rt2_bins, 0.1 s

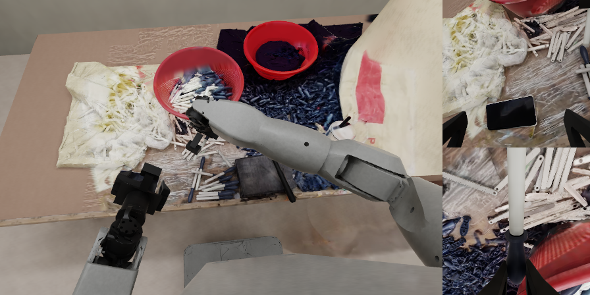R 543 55 154, 24 -10 -97, 59 81 6, 17. L 358 252 238, 77 0 -63, -33 -85 -41, 89. Base. Head -6 66. Camera 165 55 841, 41 -4 -91, -10 -100 0

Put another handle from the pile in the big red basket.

0 138 125 140 130 128 112 248 128 128 128 128 128 128 2 128 128 128 128 128
